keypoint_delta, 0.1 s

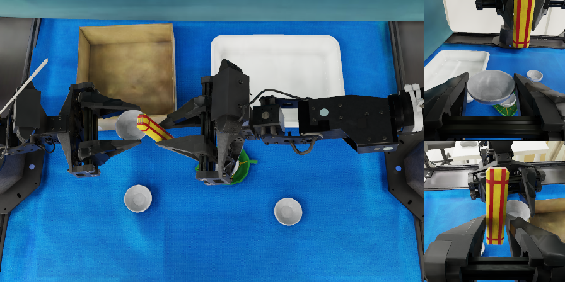R -68 532 166, -94 33 2, 4 4 100, 21. L -130 588 201, 100 0 9, 9 0 -100, 53. Camera 798, 0 96 28, 100 0 0

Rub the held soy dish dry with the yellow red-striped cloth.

R481514515491469526490467484 L500500500496500540504500460
